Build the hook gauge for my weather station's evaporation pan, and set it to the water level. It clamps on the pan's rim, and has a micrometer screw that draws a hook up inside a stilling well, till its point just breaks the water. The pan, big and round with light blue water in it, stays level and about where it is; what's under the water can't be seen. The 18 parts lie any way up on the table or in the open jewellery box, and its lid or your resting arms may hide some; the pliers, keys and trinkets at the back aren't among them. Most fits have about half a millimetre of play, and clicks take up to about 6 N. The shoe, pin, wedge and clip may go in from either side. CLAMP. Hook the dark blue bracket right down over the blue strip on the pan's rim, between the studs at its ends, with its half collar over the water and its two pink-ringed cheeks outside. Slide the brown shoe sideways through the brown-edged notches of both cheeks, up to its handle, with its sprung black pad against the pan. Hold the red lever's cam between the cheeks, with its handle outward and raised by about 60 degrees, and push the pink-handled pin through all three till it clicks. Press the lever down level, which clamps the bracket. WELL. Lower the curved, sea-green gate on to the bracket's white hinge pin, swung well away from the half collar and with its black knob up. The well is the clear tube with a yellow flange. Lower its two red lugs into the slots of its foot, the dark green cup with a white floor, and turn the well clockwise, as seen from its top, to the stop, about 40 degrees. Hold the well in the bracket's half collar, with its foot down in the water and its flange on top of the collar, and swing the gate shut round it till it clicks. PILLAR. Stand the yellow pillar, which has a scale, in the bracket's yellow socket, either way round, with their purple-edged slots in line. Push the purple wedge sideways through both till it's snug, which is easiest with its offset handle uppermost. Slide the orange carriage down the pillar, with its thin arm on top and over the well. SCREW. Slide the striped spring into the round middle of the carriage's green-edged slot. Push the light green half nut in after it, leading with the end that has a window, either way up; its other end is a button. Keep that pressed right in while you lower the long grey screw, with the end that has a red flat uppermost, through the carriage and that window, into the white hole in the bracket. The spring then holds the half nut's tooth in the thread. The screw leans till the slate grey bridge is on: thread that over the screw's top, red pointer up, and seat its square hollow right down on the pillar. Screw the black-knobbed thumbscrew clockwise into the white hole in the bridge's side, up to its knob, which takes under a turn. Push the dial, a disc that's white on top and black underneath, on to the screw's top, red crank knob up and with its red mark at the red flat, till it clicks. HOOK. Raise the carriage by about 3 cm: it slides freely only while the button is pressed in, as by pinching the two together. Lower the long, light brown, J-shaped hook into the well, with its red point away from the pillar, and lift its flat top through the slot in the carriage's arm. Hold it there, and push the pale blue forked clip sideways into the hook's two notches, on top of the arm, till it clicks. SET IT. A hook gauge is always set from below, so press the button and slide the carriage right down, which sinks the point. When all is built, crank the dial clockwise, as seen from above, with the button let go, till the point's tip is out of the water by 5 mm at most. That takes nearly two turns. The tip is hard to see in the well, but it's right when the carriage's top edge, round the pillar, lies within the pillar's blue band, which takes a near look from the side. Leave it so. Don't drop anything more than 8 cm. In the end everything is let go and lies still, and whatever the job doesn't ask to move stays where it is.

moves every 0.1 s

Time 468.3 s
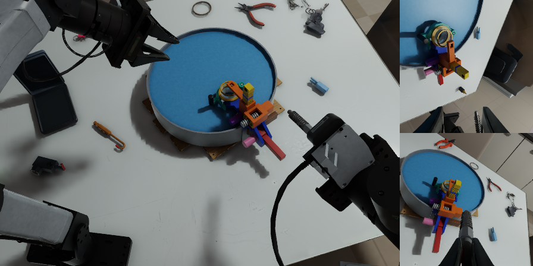C562 R533616313460538583569454555009 L478617355567572520560433544031

L465520512507495508500
L457523515508493509500
L469519510506496508500
L469520507505496509500
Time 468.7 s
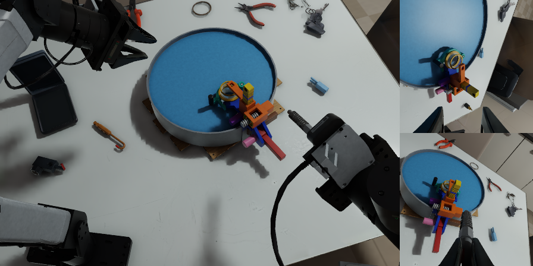C562 R533616313460538583569454555009 L468620359562572530560431541031

L465522507506496509500
L456524509507493510500
L468520506504496509500
L468521504504496510500
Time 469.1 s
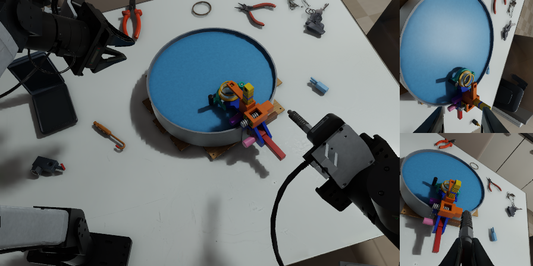C562 R533616313460538583569454555009 L457622362556573539561431539031

L464523503504495510500
L455526503505493512500
L468522501503496510500
L468523499503496510500
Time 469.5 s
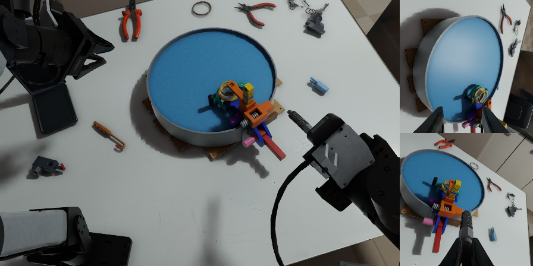C562 R533616313460538583569454555009 L446626363548573548564433538031

L464524498503495511500
L456527497503493512500
L468522497501495510500
L469523495501496511500
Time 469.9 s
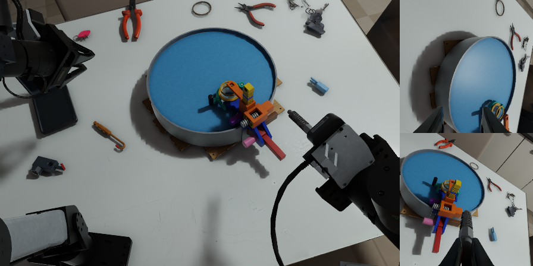C562 R533616313460538583569454555009 L435631363538573556567436537031

L465525493501495512500
L457528491501493513500
L469524493500495510500
L469524491499496511500
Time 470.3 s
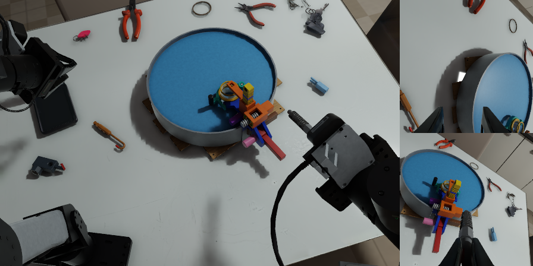C562 R533616313460538583569454555009 L424635362528573562571440538031

L466526488499495512500
L459529485499493514500
L471524488498495511500
L471525485497495511500
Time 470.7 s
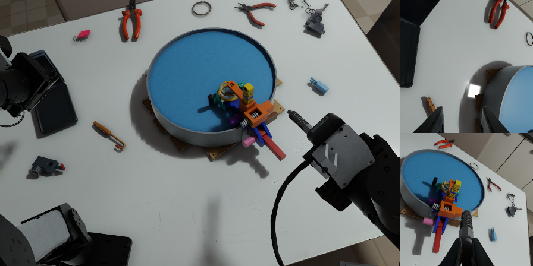C562 R533616313460538583569454555009 L414639359517573566574446541031

L468526483497494512500
L462530479497493513500
L473525484496495510500
L474526482495495510500
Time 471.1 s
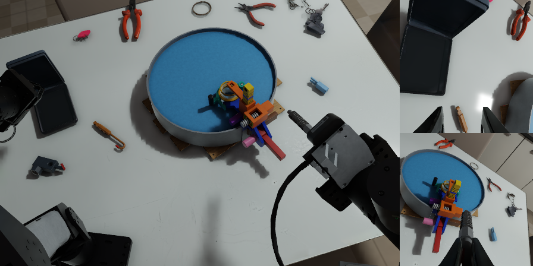C562 R533616313460538583569454555009 L405644355505573568576453545031

L471527479495494511500
L465531473495493513500
L476526479495495510500
L478527477493495510500
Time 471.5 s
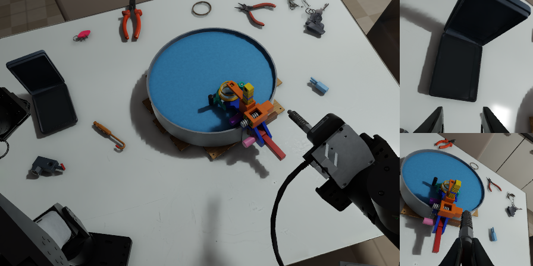C562 R533616313460538583569454555009 L395649349492573568578462550031

L476528475493494510500
L470532469492492512500
L479526476493495508500
L482527474492495509500
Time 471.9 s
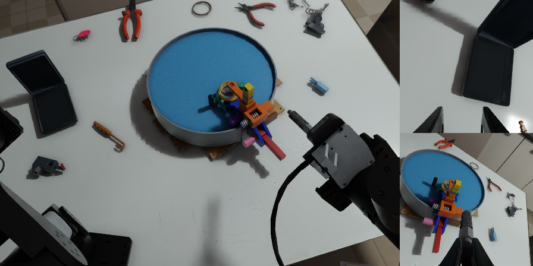C562 R533616313460538583569454555009 L387655342479573566578472556031

L480528471492494510500
L477533464490492511500
L484527472491494507500
L486527471490495507500
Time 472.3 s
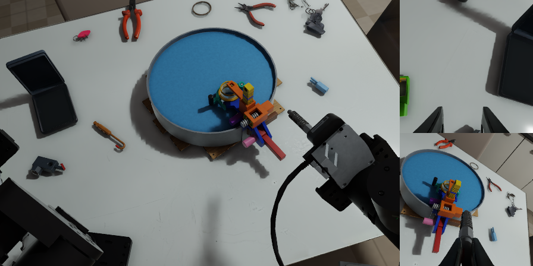C562 R533616313460538583569454555009 L380660334468572561576482562031

L486527471491494507500
L487529469490494507500
L490527472490494505500
L494522478491496503500
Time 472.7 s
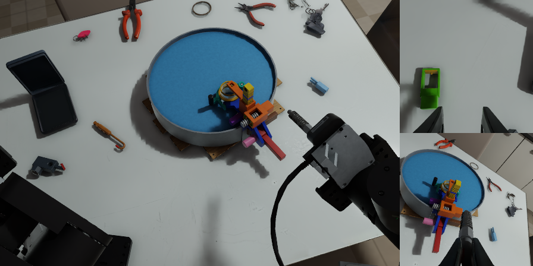C562 R533616313460538583569454555009 L375665327458572556574491567031

L495521481492496502500
L496521483493497502500
L497522484493497501500
L499523485492497499500
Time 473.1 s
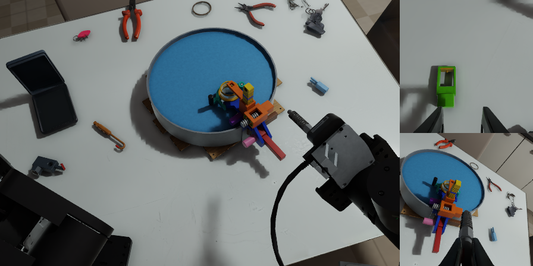C562 R533616313460538583569454555009 L373667324454571553573497568031

L500522486493497498500
L500521486493496499500
L500521486493496499500
L501521486493496498500
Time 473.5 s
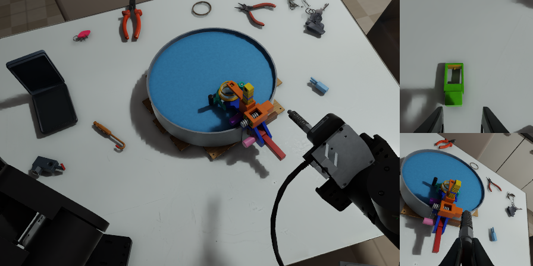C562 R533616313460538583569454555009 L372669323451571551573500569031

L502519487494497497500
L503516489495497497500
L503514491495498497500
L504514492496498497500
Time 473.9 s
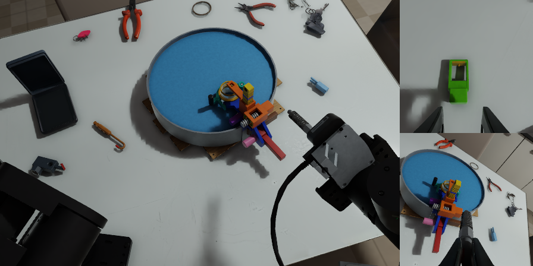C562 R533616313460538583569454555009 L371670322451571550572501569031

L504514492496498497500
L504514492496498497500
L503511494496498497500
L501506496498498499500
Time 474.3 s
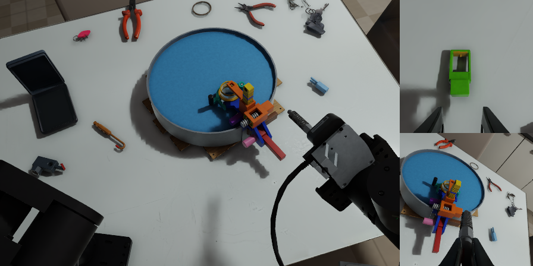C562 R533616313460538583569454555009 L372673320452574547571501570031

L500503498
L501502499
hold
hold
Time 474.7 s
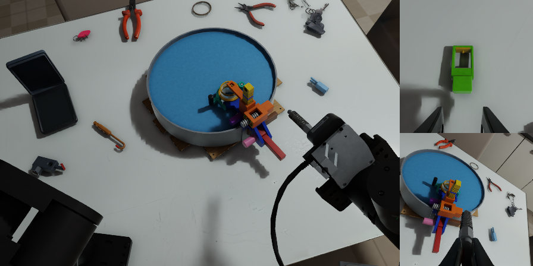C562 R533616313460538583569454555009 L372674319452574546571502571031

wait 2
L497505504499500499506
L494509507499501498506
L493511507
L494509508
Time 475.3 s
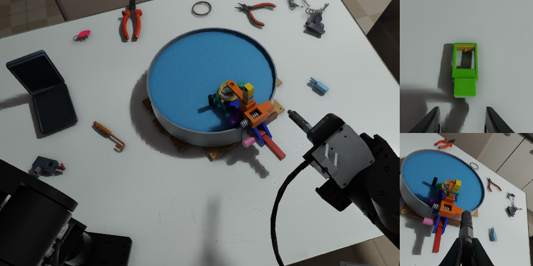C562 R533616313460538583569454555009 L371677320453576545570502571036

L494502508
L495501507
L494501508
L494502508
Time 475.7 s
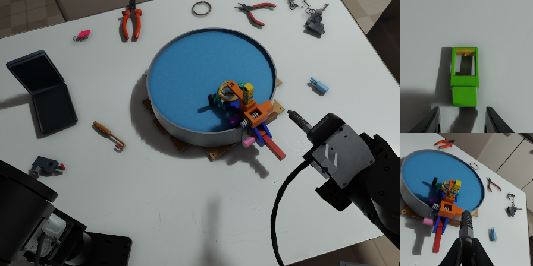C562 R533616313460538583569454555009 L369679322453576545571502571036

L494503508
L494501507
L496500506
L496497506
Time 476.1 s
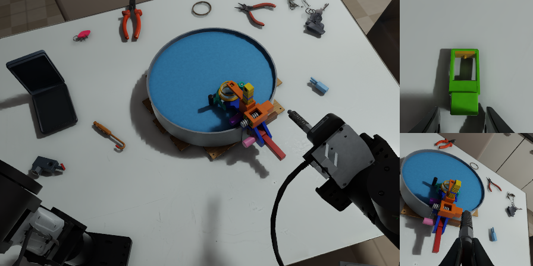C562 R533616313460538583569454555009 L369681322453576545570502571036

L497497505
L497497505
L497497505
L497497505
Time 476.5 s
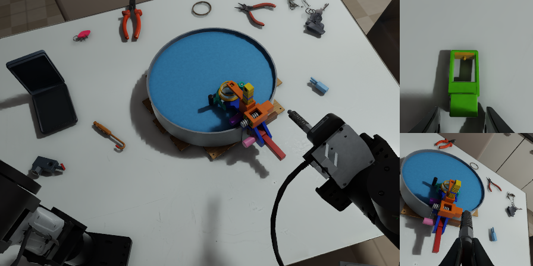C562 R533616313460538583569454555009 L368681323453576545570502571036

L497497504
L497497503
L498497502
L498497502
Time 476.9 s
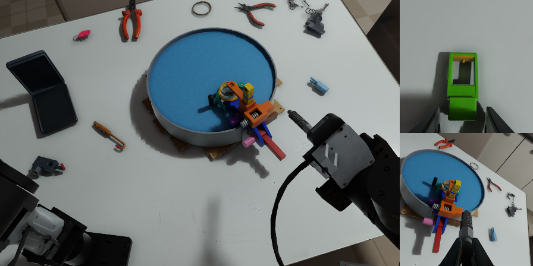C562 R533616313460538583569454555009 L368681323453576545571502571036

L498497502
L498497501
L499498501
hold
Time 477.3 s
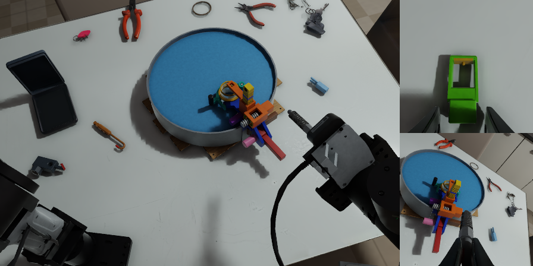C562 R533616313460538583569454555009 L368680323453576545571502571036

hold
L500499500500500500472
L500499500499500500471
L500499500500500500486
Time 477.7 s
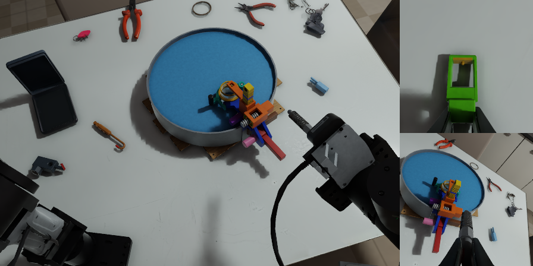C562 R533616313460538583569454555009 L368681323453576545571501571018

L499499500500500501491
L499499500500500501491
L499499500500500501491
hold
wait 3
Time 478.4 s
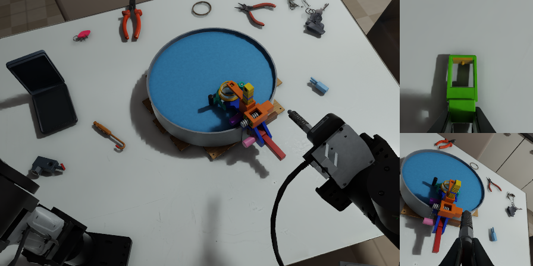C562 R533616313460538583569454555009 L368680324453576545571502571018

hold
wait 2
R492511502496495496491 L504488504500502500490
R485521505492489493491 L508476509500504500490
R481527505490485492491 L514473520501509501490
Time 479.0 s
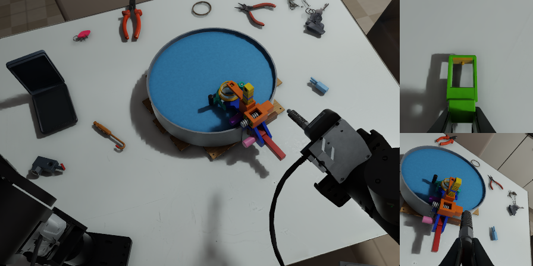C562 R532618315460542581567454557009 L371676325455577546573502568018

R478529501490482492491 L517478529502512503490
R478529498490481493491 L525488531501514501490
R482524495492484494491 L519495519500509499490
R484526495491484495491 L519493518501508500490
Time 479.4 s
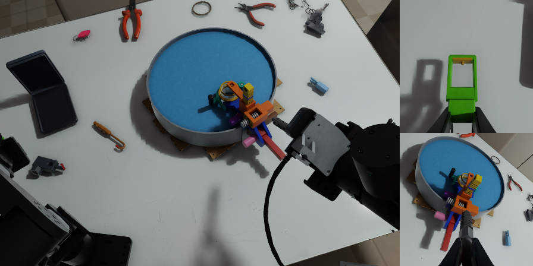C562 R528624317453551572557455569009 L378672334461575554583503556018

R485527496491484496491 L524491521501510500490
R485530498490483496491 L531490526501513500490
R487526495492485496491 L520493517501508499490
R488526493491484498491 L520492515501508499490
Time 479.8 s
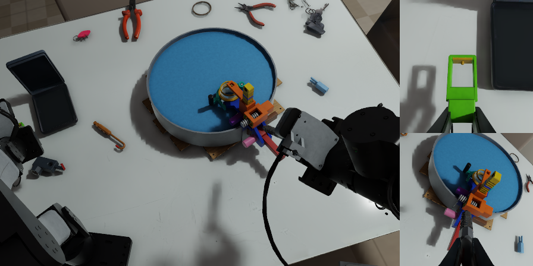C562 R526629319449557564549458576009 L386670341469574560590503544018

R489526494491483499491 L526492515500510499490
R488529495490482500491 L534490520501513500490
R489525492491484499491 L522492514501508500490
R490523490492483501491 L523493511501508500490
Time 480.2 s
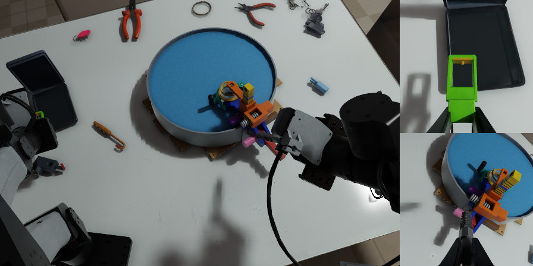C562 R524634320441561553539464585009 L397668347477573564595503530018

R491521492492482503491 L528493511500510500490
R492524493491481504491 L536491514501513499490
R492525491490480506491 L538490512501513499490
R492522489491479508491 L539490510501513499490
